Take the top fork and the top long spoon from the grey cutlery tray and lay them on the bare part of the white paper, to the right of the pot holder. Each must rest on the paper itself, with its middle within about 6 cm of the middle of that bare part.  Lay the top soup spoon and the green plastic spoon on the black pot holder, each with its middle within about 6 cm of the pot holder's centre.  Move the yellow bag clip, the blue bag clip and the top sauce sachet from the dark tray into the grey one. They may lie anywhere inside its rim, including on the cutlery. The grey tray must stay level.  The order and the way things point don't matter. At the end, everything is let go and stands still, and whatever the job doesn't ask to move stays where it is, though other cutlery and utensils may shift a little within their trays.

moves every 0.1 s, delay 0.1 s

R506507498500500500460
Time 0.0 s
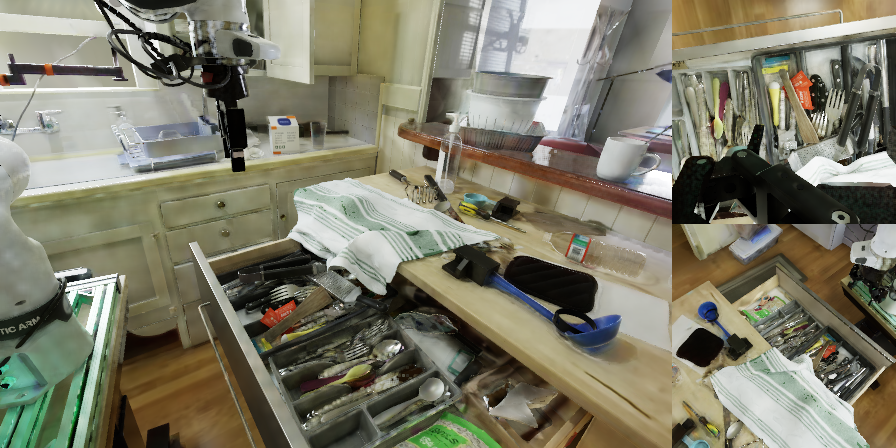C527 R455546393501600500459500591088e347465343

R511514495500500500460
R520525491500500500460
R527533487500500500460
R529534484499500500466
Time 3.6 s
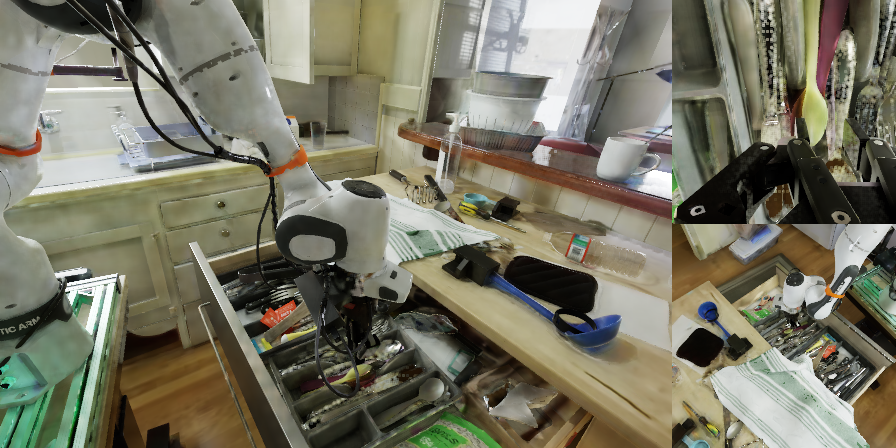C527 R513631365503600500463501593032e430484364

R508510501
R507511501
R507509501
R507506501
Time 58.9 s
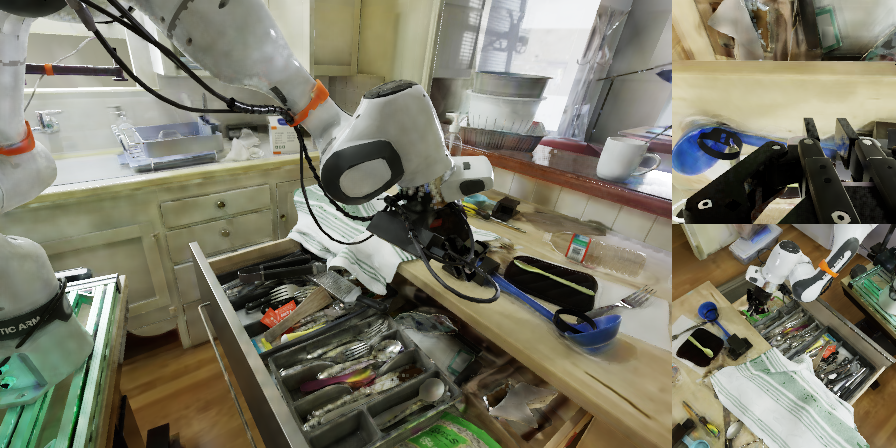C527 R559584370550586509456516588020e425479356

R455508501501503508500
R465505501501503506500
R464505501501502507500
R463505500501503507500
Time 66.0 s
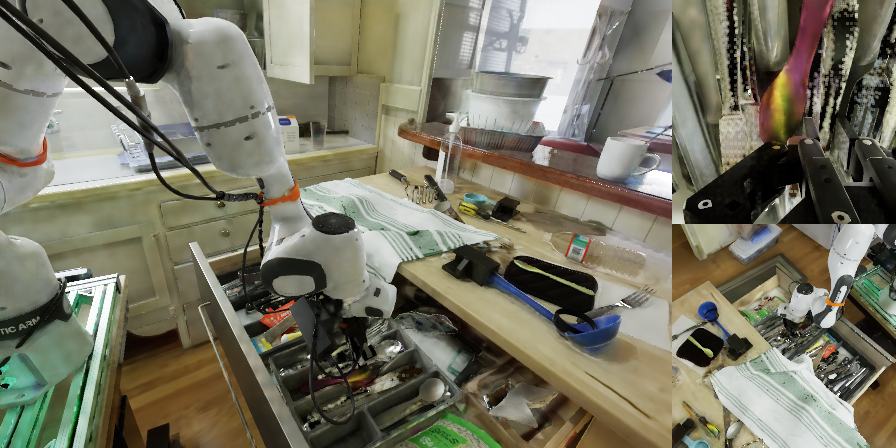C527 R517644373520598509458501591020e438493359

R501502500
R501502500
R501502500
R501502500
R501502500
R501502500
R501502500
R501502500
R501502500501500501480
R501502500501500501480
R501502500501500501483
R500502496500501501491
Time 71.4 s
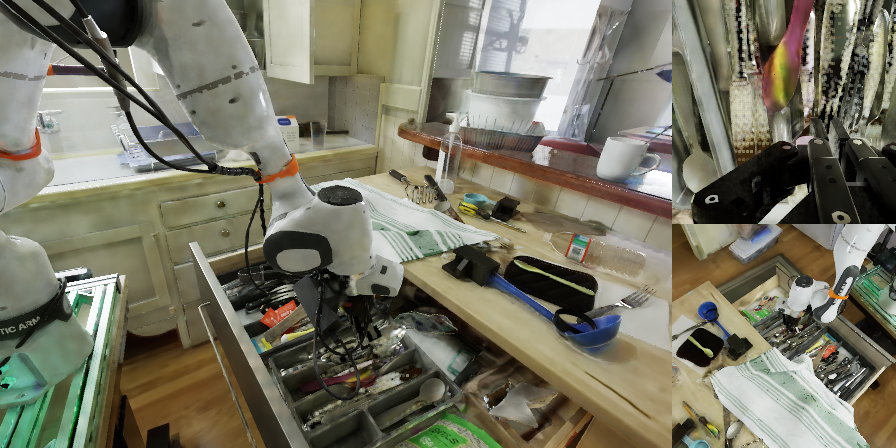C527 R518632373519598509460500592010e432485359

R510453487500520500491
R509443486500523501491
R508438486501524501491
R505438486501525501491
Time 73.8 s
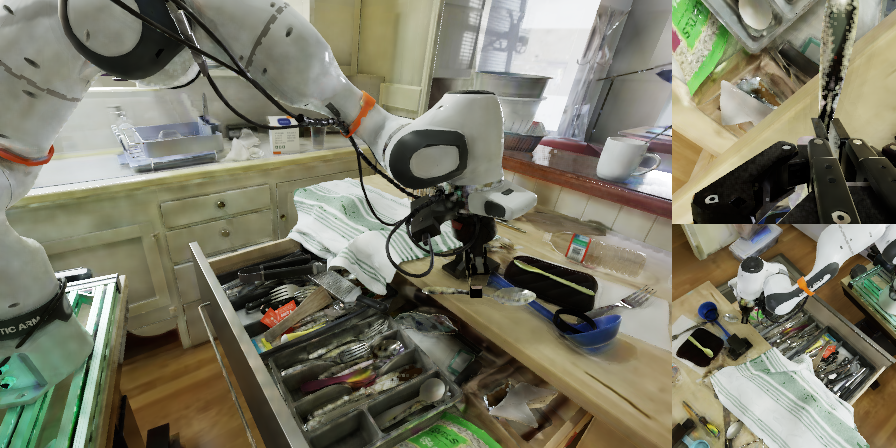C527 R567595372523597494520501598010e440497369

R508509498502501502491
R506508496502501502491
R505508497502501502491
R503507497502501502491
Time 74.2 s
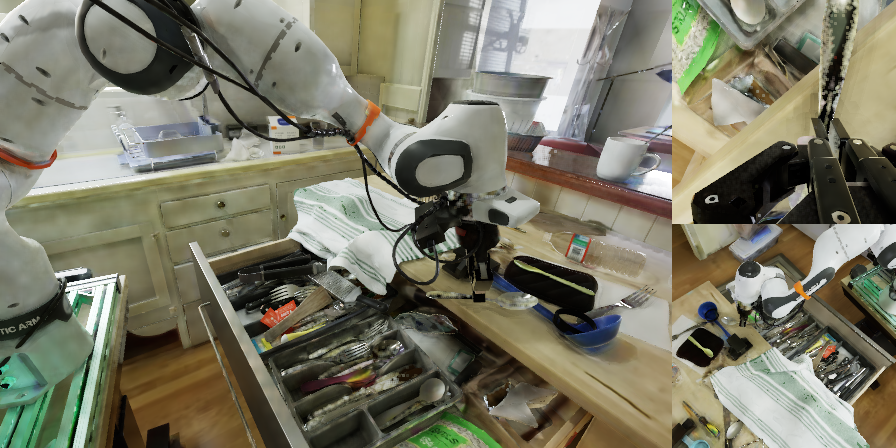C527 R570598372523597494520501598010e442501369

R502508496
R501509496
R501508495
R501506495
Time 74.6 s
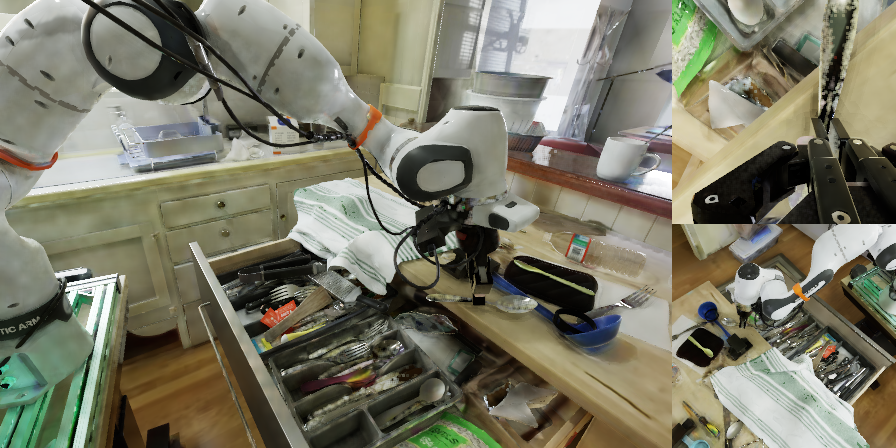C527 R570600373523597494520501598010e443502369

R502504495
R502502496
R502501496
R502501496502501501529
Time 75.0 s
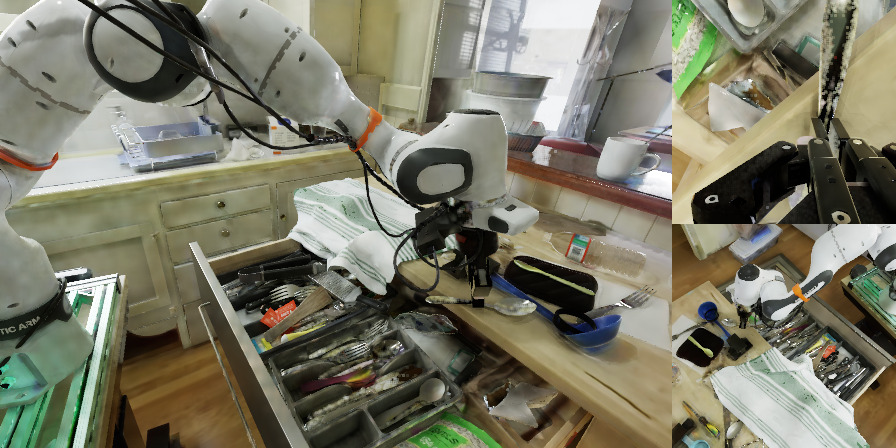C527 R570601373522597494520501598010e443502369

R502501496502501501529
R501501495501501501528
R500502496501500502519
R499502499500500502510
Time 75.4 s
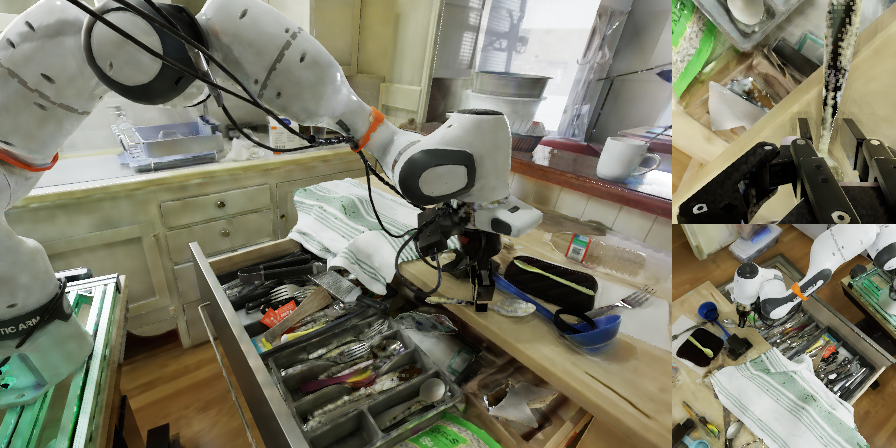C527 R571601372522597496521500598033e444503368

hold
hold
hold
hold
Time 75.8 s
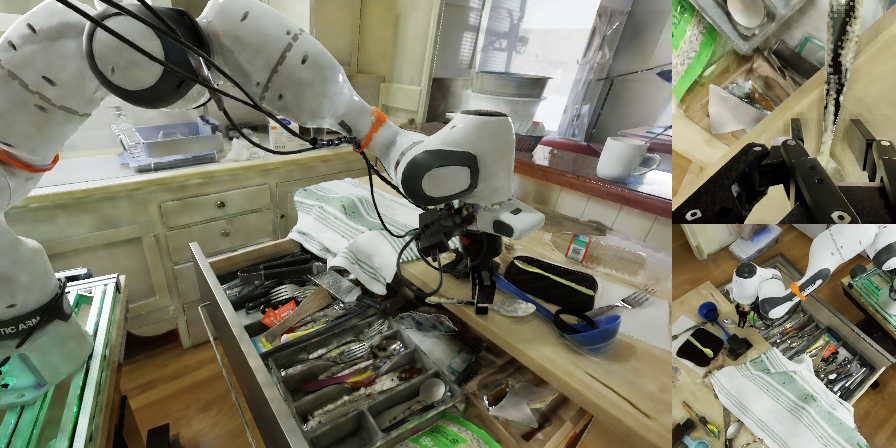C527 R571602372521598496521499598039e444504367

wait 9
R499499498
hold
hold
R497495500
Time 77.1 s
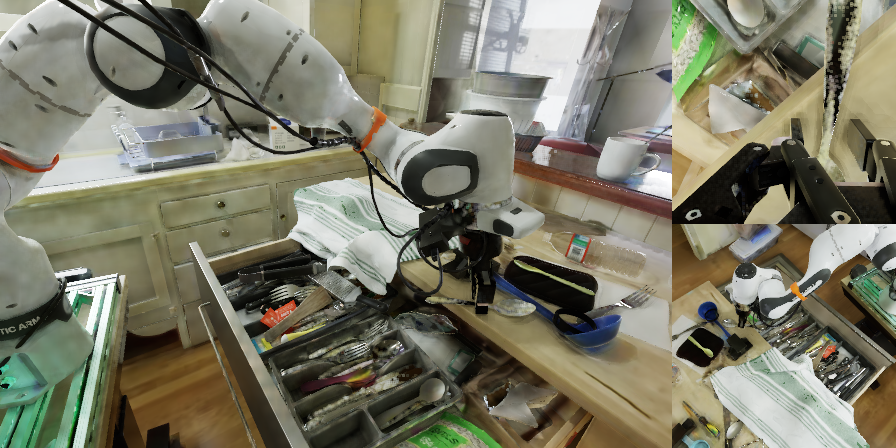C527 R571602372521598496521500598039e444503368

R495489501
R488489502500500492500
R481490504501500485500
R472494505502501478500
R461497506502501476500
R454499505502502475500
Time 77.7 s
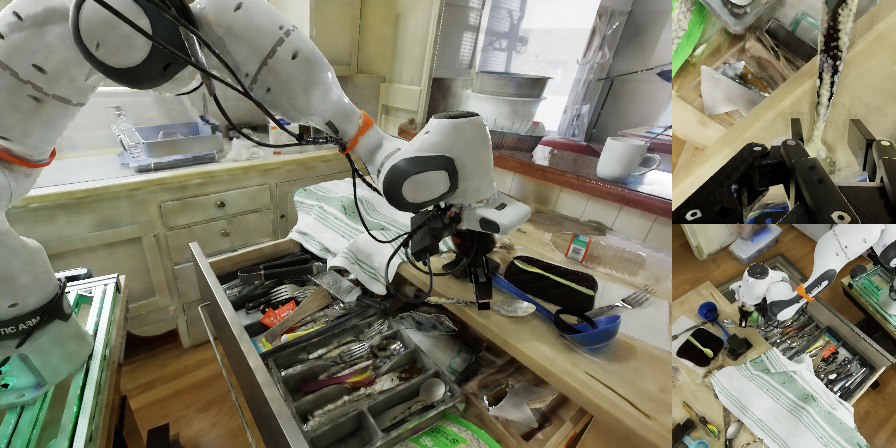C527 R571600373536593496520496598039e440498370

R451499505502503475500
R450500505498503476500
R453501505494504479500
R462499505495503485500
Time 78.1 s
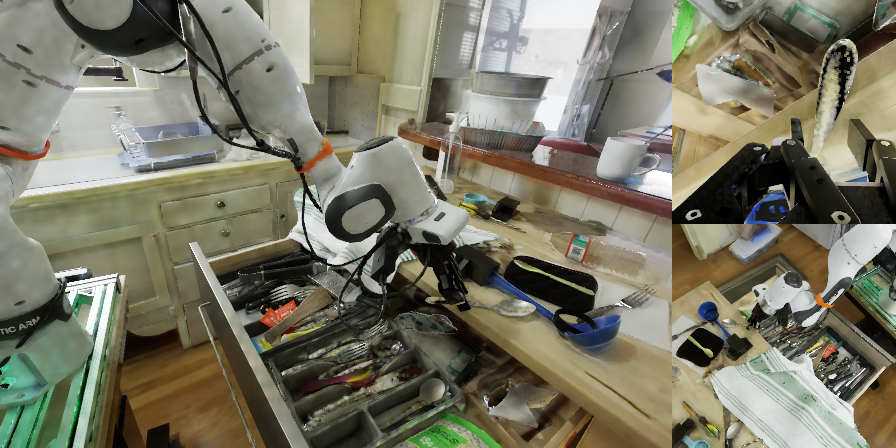C527 R563602374559581494520494598039e433491376

R469500507495503487500
R477503502496503487500
R482504497495504487500
R485506496496504488500
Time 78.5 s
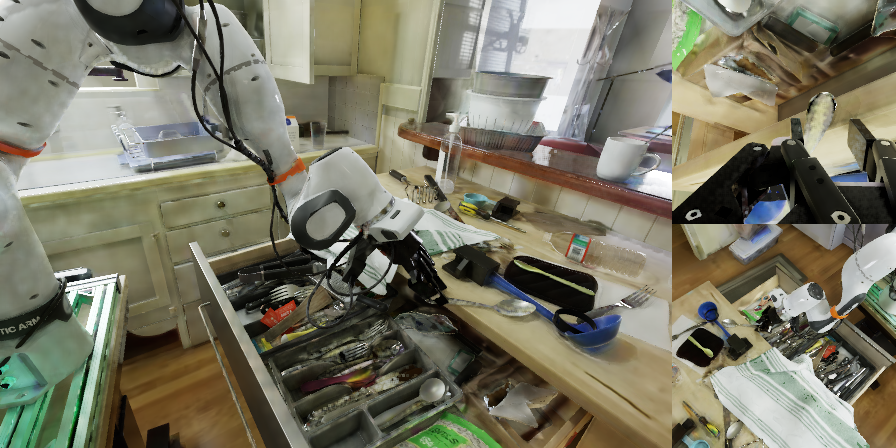C527 R554602377568572488520498598039e427492389

R488505496497503490500
R491505496498503492500
R493505494499503493500
R494506493500503494500
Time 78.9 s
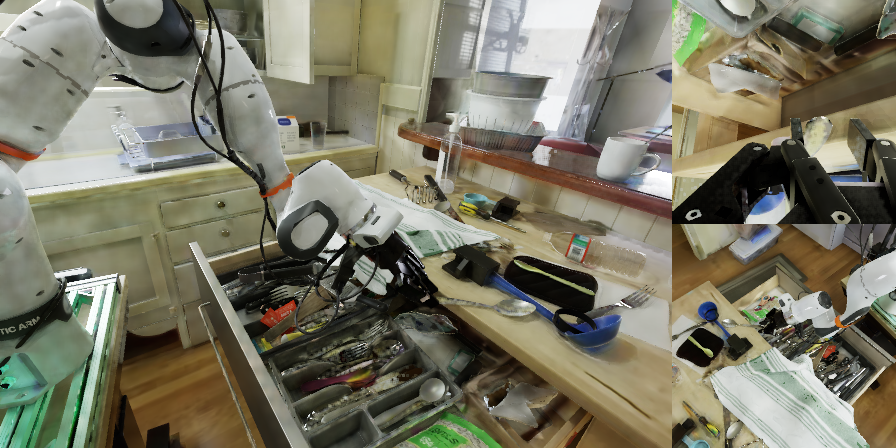C527 R551604378573566484521501598039e425497398

R495505494500503495500
R495503494501502496500
R496500495501502496500
R497498495502502497500
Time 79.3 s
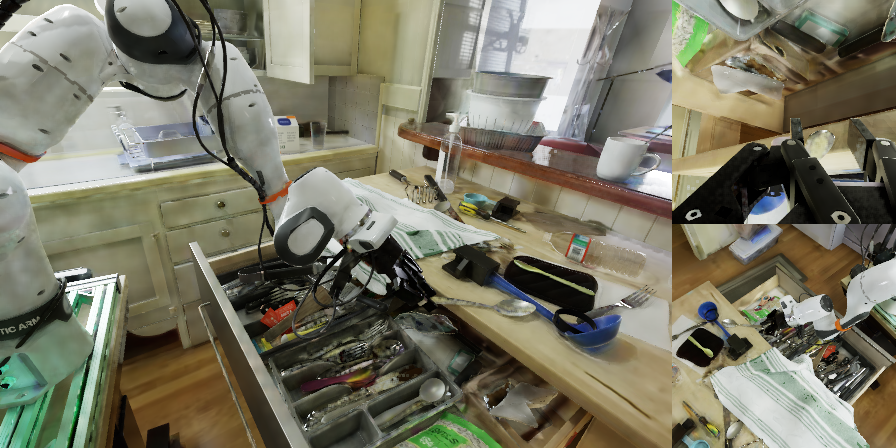C527 R550606378575564482521502598039e425500401

R497498495502502497500
R496498495502502497500
R496499496501502498500
R496501497
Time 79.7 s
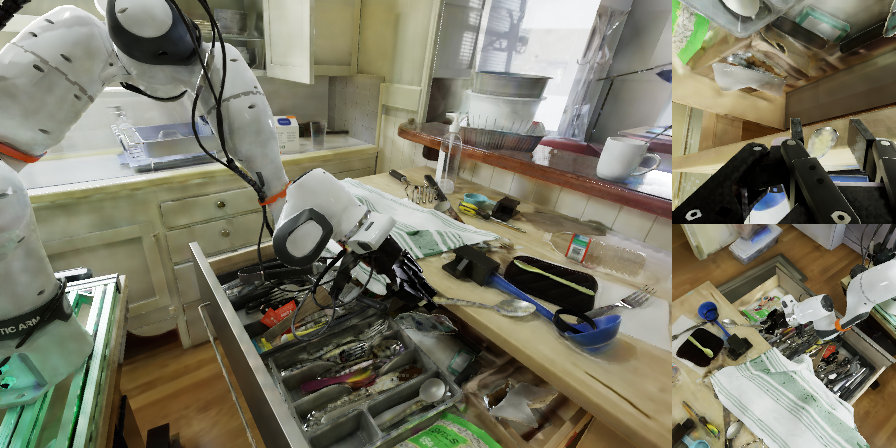C527 R550606377576563482522501597039e425500401

R498501500
hold
hold
hold
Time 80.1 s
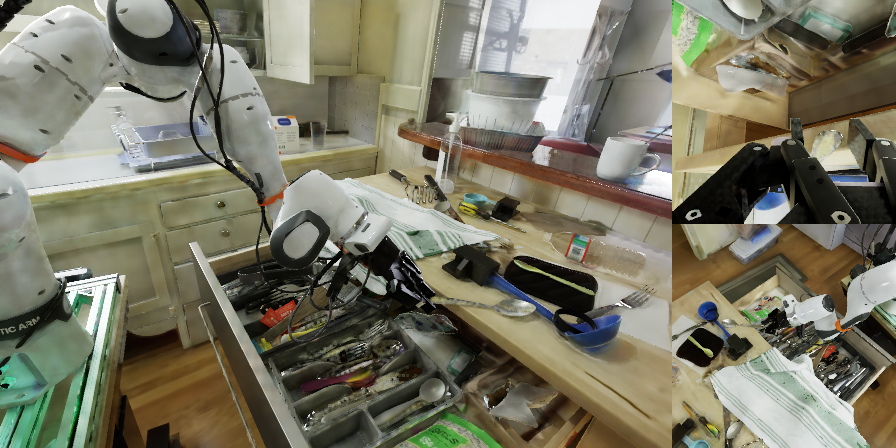C527 R550606377576562482523500597039e425500401

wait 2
R500498501
R500497501
R500497501
R500497501
R500498500500500500462
R500499500500500500462
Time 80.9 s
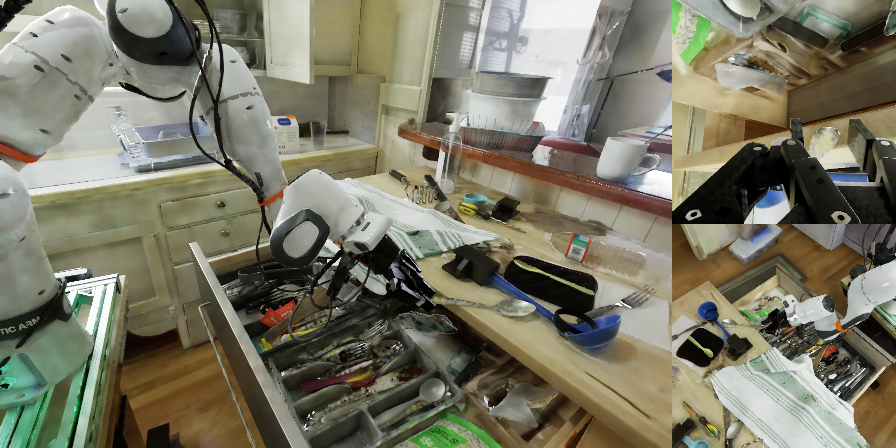C527 R550605377576562482523500597038e425500402

R500499500500500500464
R500499500500500500474
R500499500500500500482
R500499500500500500482
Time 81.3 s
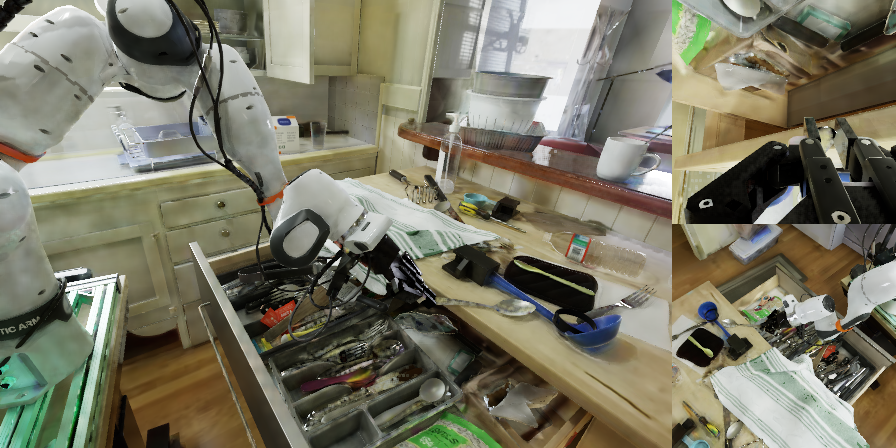C527 R550605377576562482523500597019e424500402

R500499500500500500482
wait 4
R499495500
R499490500
R499483500
R498477501
R497469501
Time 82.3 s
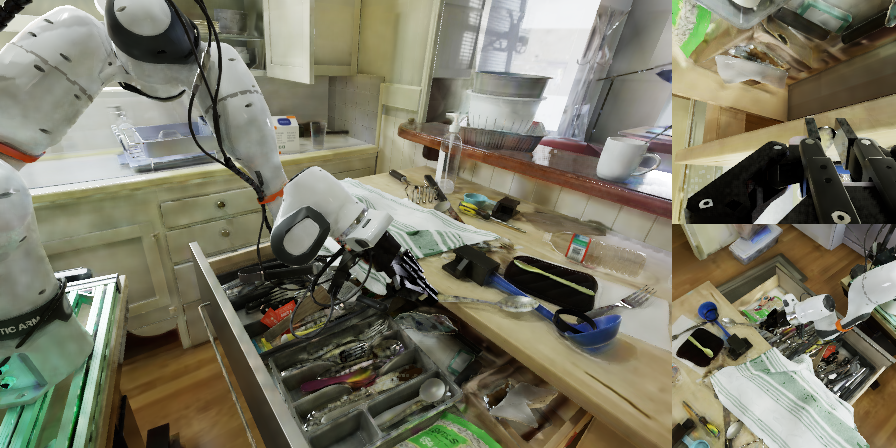C527 R551603377577561481523500597019e424499402

R495464501
R494472501501499504490
R493483501501499504490
R492493500500499504490
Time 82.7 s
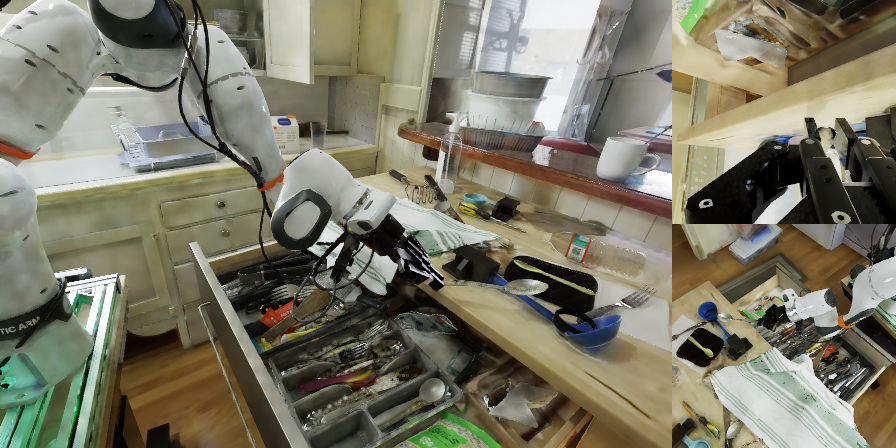C527 R551594377578560481524499597019e420495402

R493499500500499504490
R494501500499499503490
R495501501499499503490
R496499501
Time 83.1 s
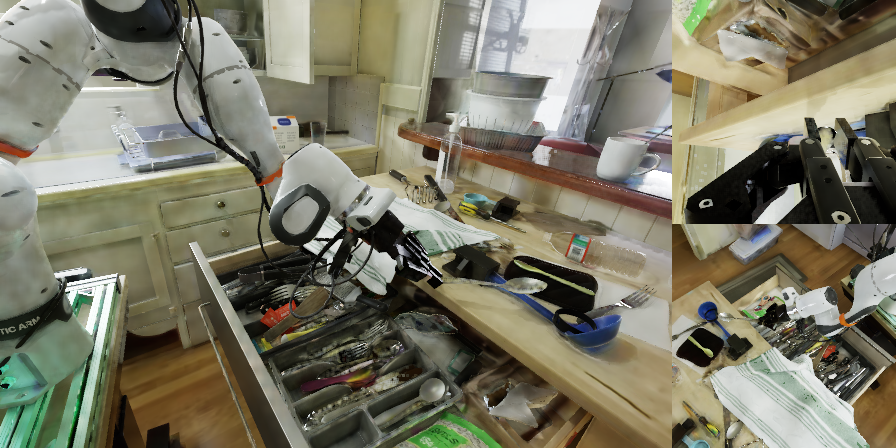C527 R550593377577561481524500597019e419493400

R497498501
R499498500
hold
hold
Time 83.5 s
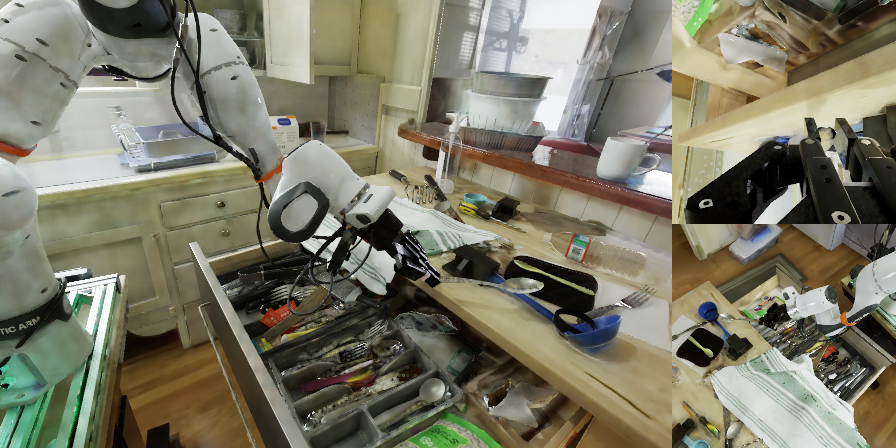C527 R549592377576562482523501597019e418492400

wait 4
R507494498501500501490
R514487496
R530475493501500503490
R545465489501499505490
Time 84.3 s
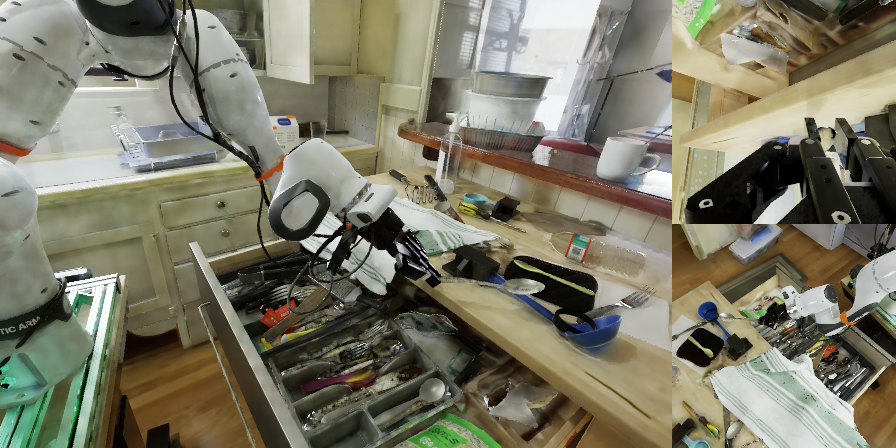C527 R550592376575563481524500597019e419491398

R555467489500497505490
R558473489499495504490
R557483490498494503490
R556493492497494502490
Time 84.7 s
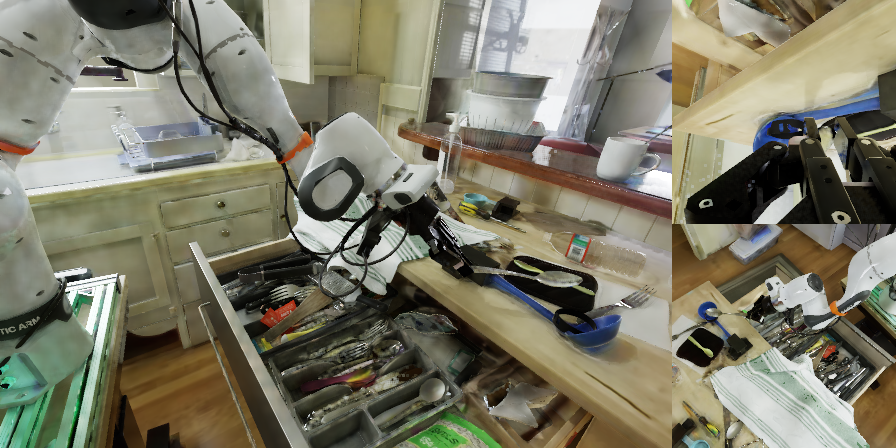C527 R563582373572567483523501597019e423489391

R556499494497494502490
R558503494497494502490
R546507496497496501490
R548509494496494500490
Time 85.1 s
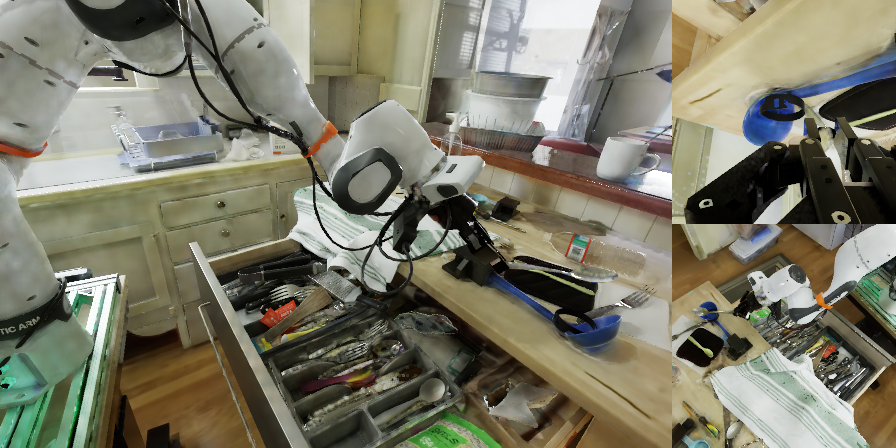C527 R576579370571569486517502598019e430491383

R551511494495491500490
R554512493495489500490
R558511489495487500490
R560511486495485499490
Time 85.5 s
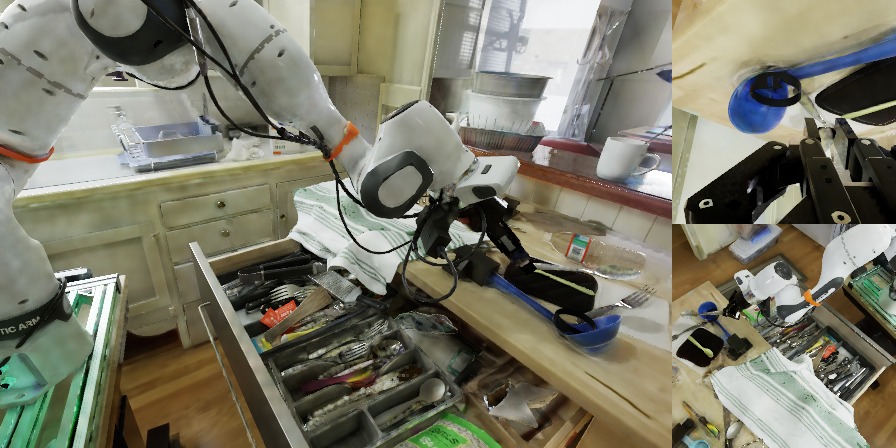C527 R587578369571569490509505600019e437497376

R558512486496485499490
R558514487496485499490
R558516489496486499490
R555519493497490498490
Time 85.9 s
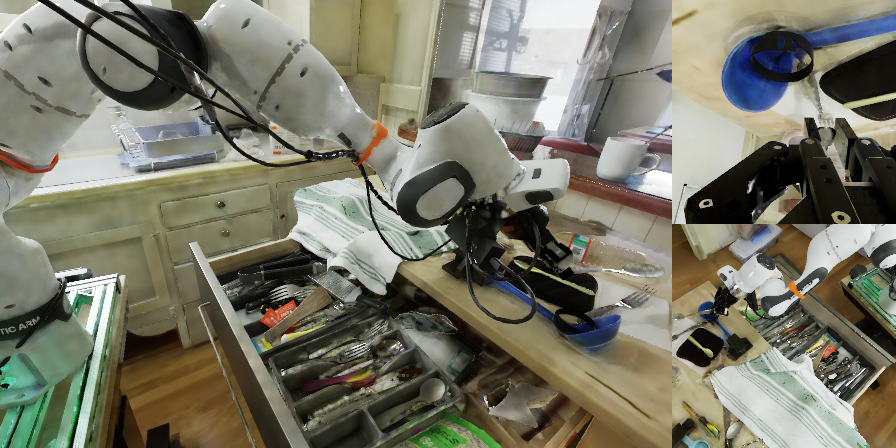C527 R600578366572570499493508599019e445506364

R551521495498495498490
R542525497499498497490
R534528499
R524529499
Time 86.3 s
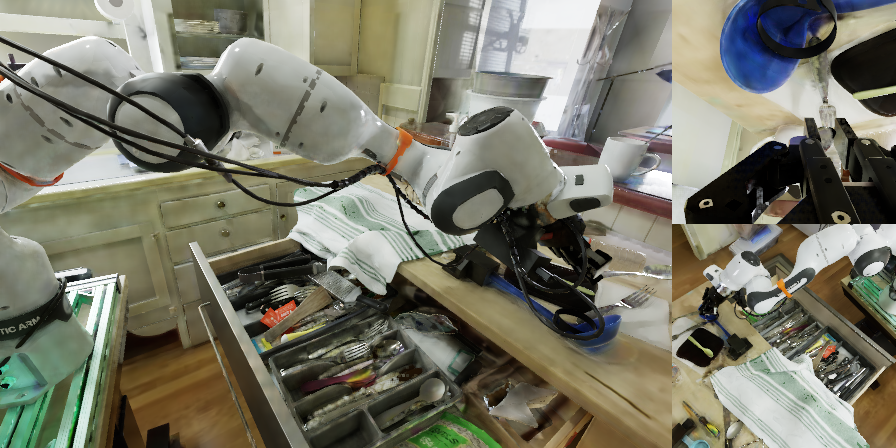C527 R611579365571570504486509599019e452520359

R517529497
R512527495
R508526494
R505526494
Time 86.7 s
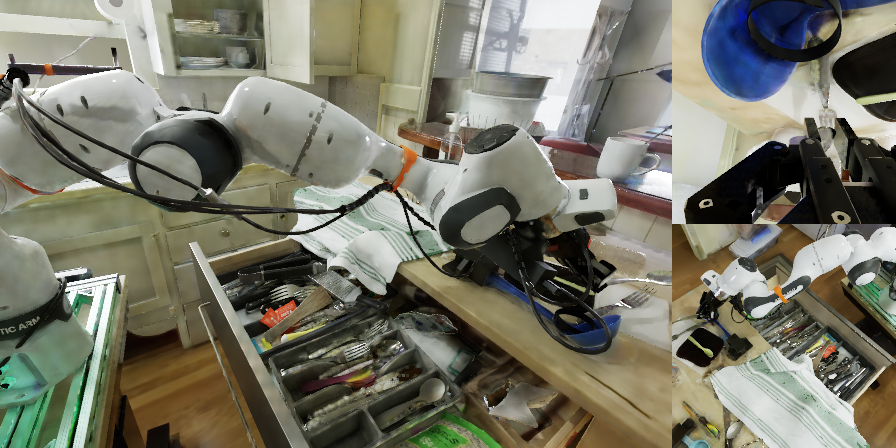C527 R615584365572569504485509598019e454531359

R504527495
R503523495
R503523496
R503523496
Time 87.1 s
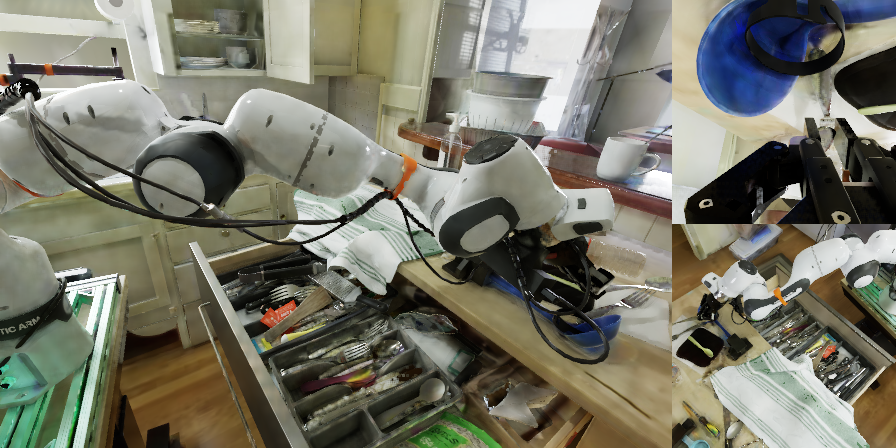C527 R615587365572569504485509598019e454534359

R503522495
R503523495
R502524495
R502523495
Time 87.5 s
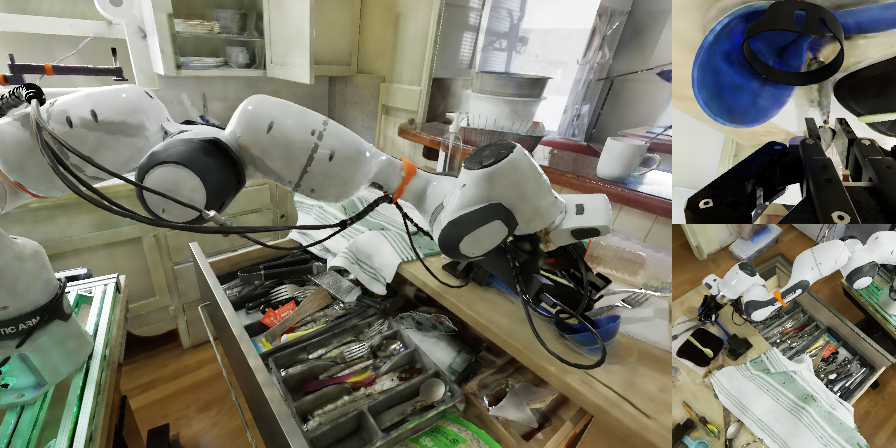C527 R615589365572569504485509598019e455536359

R503520495
R503517496
R504515496
R503514496
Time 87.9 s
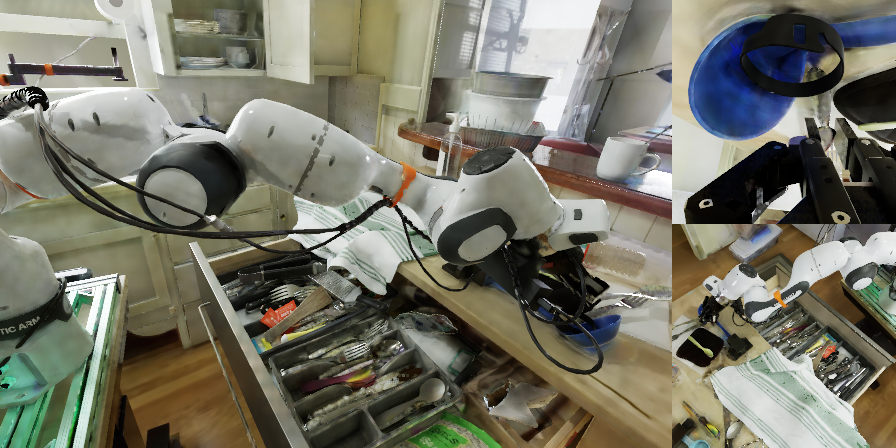C527 R615591365572570504485509598019e455537359

R503514496499501498514
R503515495499501498509
R503514496499502498509
R502511497
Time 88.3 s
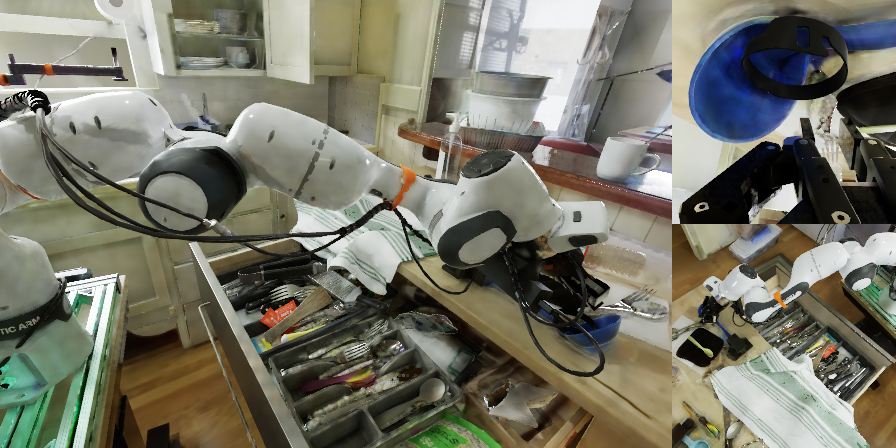C527 R615593364572569504485511598027e455539359

R501507499
hold
hold
R500497500
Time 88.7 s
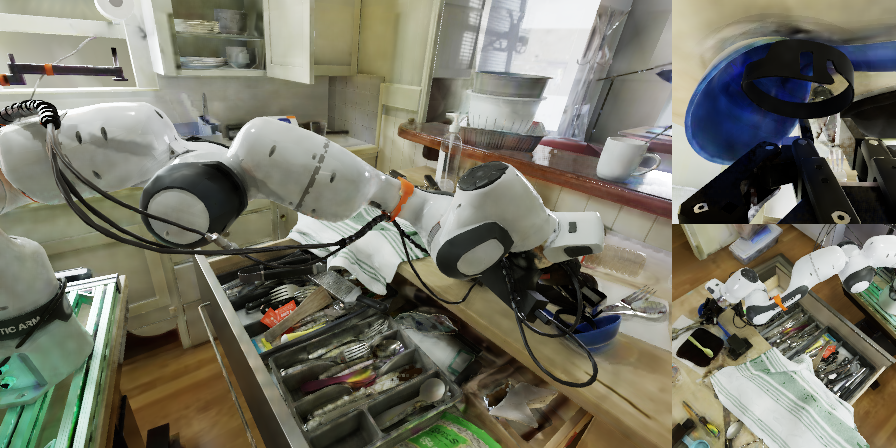C527 R616596364573568503486511598027e455542358

R499498500
hold
R498502500
R498502500
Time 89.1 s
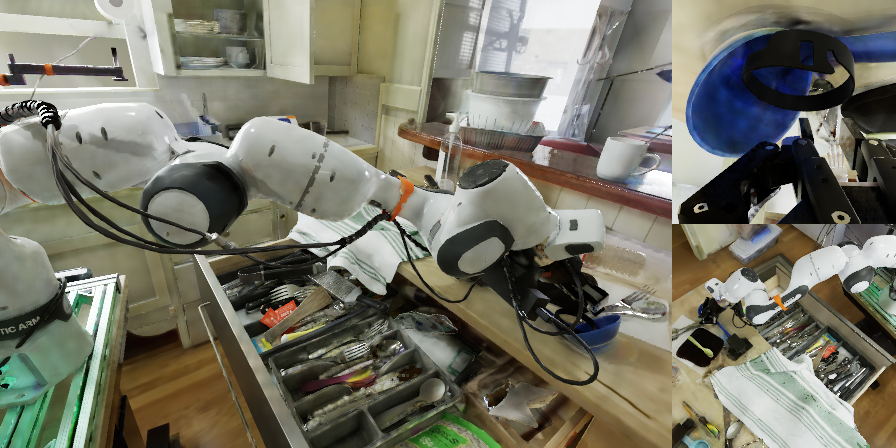C527 R616594364574568503487511599027e455542358

R498502500
R498502501
R498502501
R498501500
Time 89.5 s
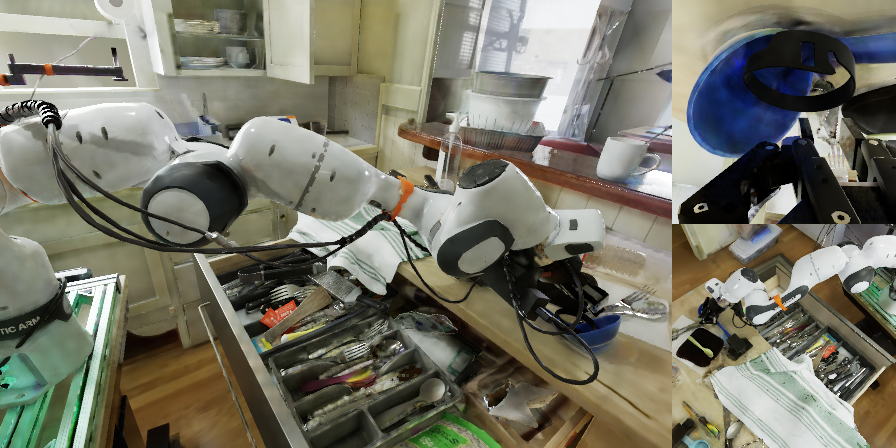C527 R616595364574568502487511599027e455542358

hold
hold
hold
hold
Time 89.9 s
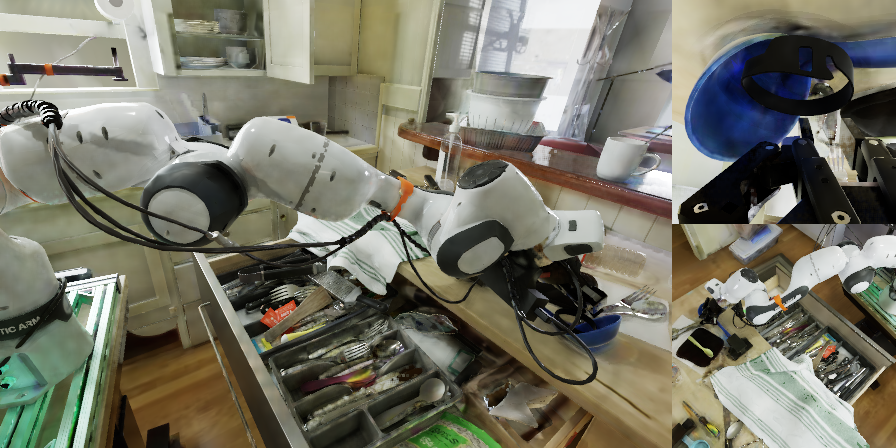C527 R616595364573568502487511598027e455542358

hold
hold
hold
hold
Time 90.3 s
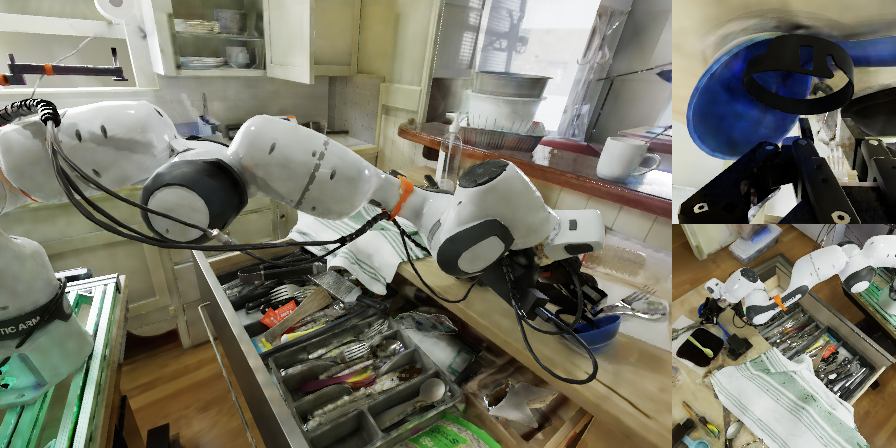C527 R616595364573568502487511599027e455542358

hold
hold
hold
hold
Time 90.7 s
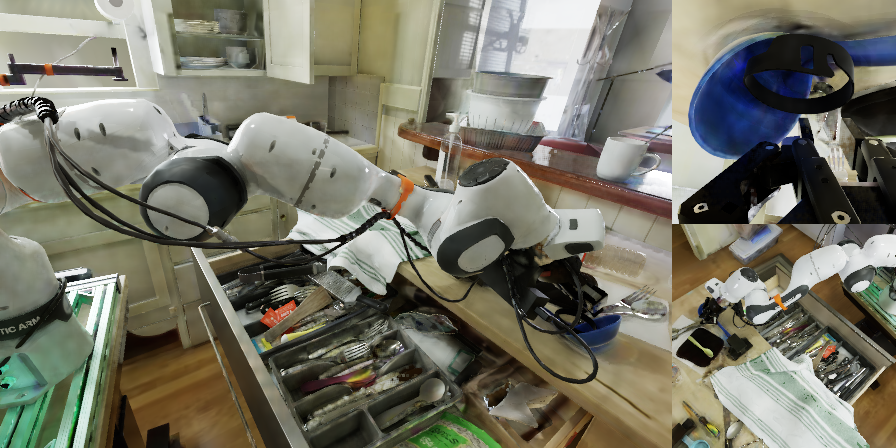C527 R615595364573569502487511599027e455540358

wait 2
R499492501
R497484500
R490474499
R482466498
R469468496500498503492
R457473495500497506492
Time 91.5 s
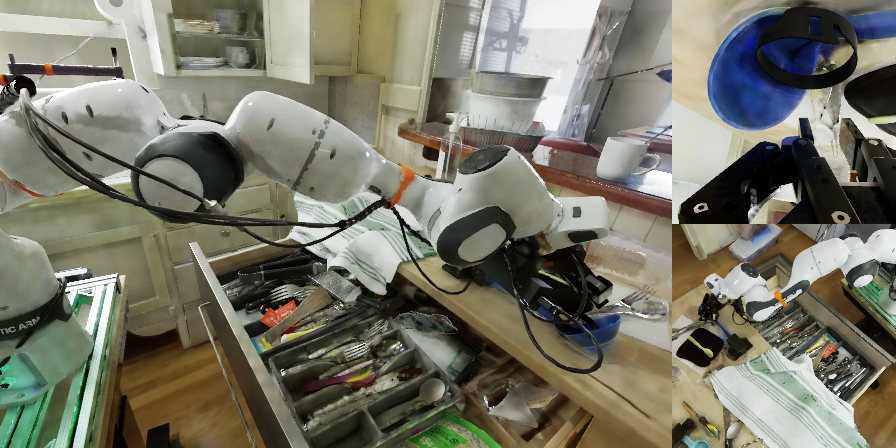C527 R614588363573568502488511599026e454531358

R452479495499496508494
R445487495498495510500
R441493495498494512500
R438497495498493513500
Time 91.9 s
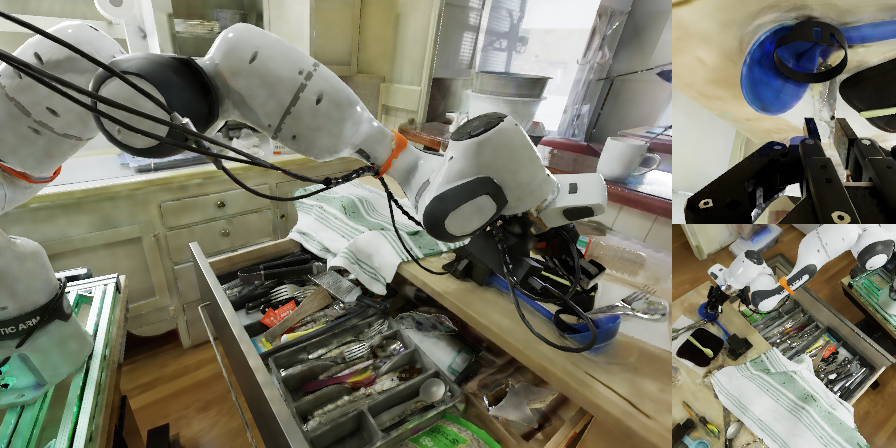C527 R604581360569573502486511598019e449512357

R450499497498493511500
R451499496498493511500
R450500495497493512500
R447501494497492513500
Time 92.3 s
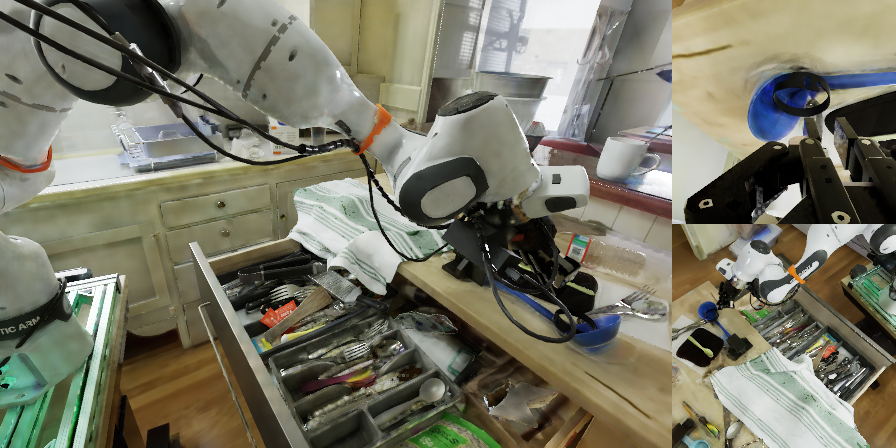C527 R590581358560580503480510597019e442498356

R458500496498494510500
R458501495498493510500
R456504495498493511500
R452507494498492513500
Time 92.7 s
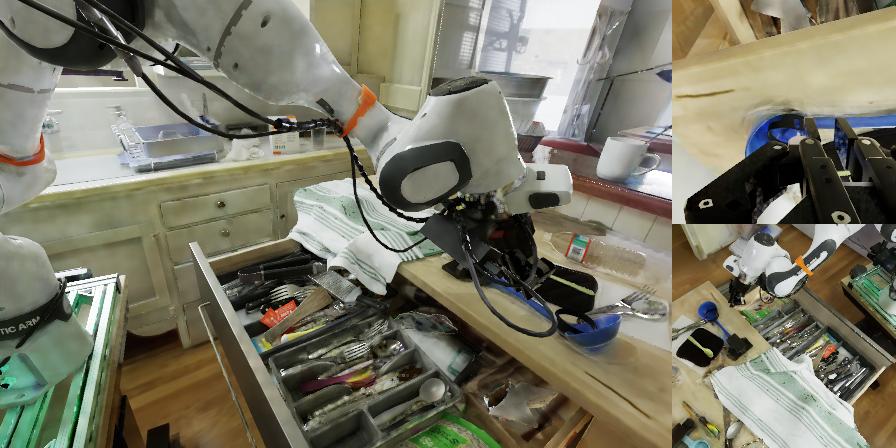C527 R578582356549587504475510596019e436490354

R463504495498494510500
R464506495498494509500
R462509495498493510500
R458513494497492511500
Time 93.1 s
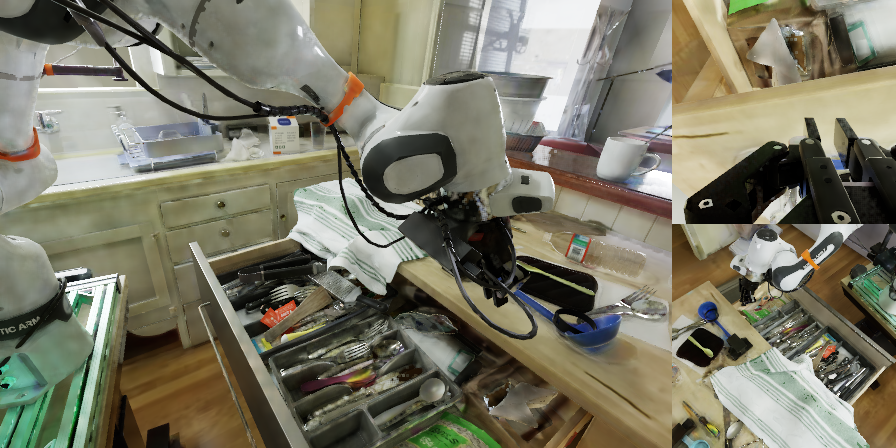C527 R566585355538592504470508595019e432485353

R468509494498493508500
R469511494498493509500
R467514493497493510500
R463517492497492512500
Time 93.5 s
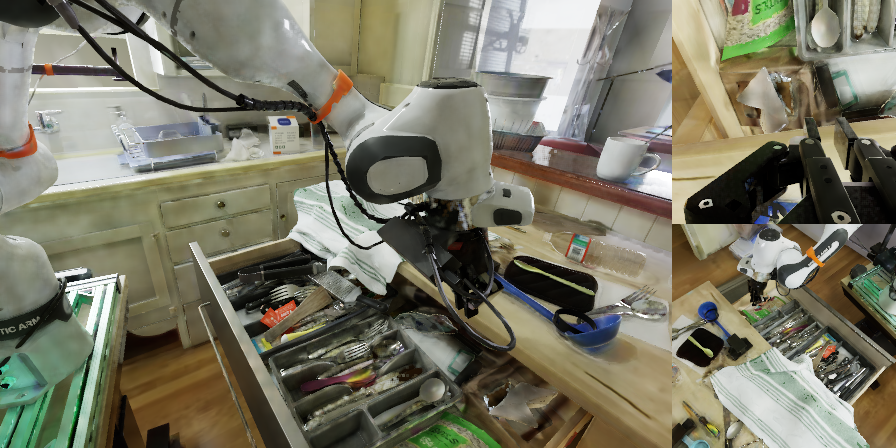C527 R554590353527596504465506593019e429482352

R473513494498494508500
R478518494498494508500
R481525495498494508500
R480532494497493509500
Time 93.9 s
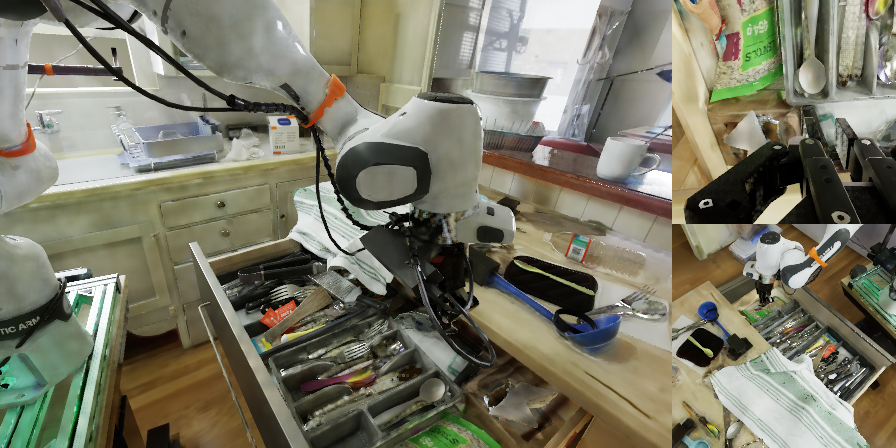C527 R544596351516599503461503592019e428481352

R489526495498494506500
R498532496498495505500
R505538496498495504500
R507546496498495504500
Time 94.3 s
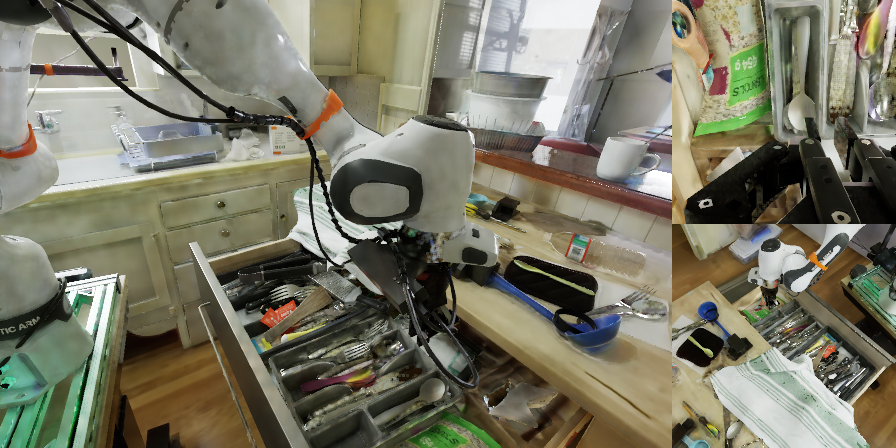C527 R537604351508600502458501591019e429482352

R511538497499495503500
R516540497499495502500
R520541497499495502500
R521542497498495502500
